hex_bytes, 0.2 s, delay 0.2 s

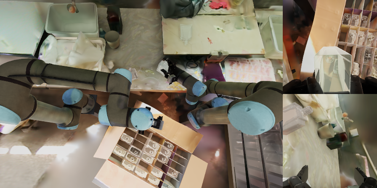R 145 821 468, -58 36 74, 5 -88 46, 88. L 21 769 81, 7 99 7, -28 9 -96, 50. Camera 1063, 0 96 30, 100 0 0

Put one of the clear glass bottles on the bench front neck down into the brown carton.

80080080080080080000F68FAA1AE187D6C6947E58
